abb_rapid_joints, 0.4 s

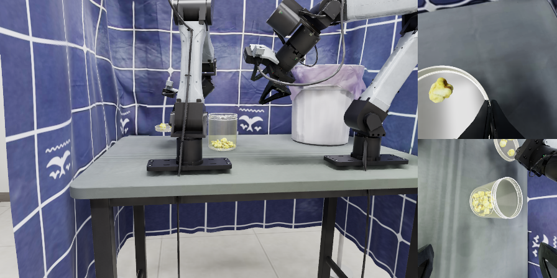R joints 85 59 51 -45 28 -27, 105 31 199, 53 48 -70, 79 4 62, 98. L joints -12 103 64 -50 -42 -90, 327 274 78, 16 65 -74, 98 -21 2, 3. Camera -663 261 204, 98 -11 -19, -12 -99 1
T_ROB_R: MoveAbsJ [84.7,59.5,50.9,-44.5,28.5,-27.3], vmax, fine, tool0;
T_ROB_R: g_MoveTo 97.6;
T_ROB_L: MoveAbsJ [-12.5,102.6,63.8,-50.2,-42.3,-90.4], vmax, fine, tool0;
T_ROB_L: g_MoveTo 2.7;

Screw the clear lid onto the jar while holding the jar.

T_ROB_R: MoveAbsJ [84.7,59.5,50.9,-44.5,28.4,-27.3], vmax, fine, tool0;
T_ROB_R: g_MoveTo 98.2;
T_ROB_L: MoveAbsJ [-20.0,92.5,65.3,-56.5,-39.6,-83.3], vmax, fine, tool0;
T_ROB_L: g_MoveTo 0.0;
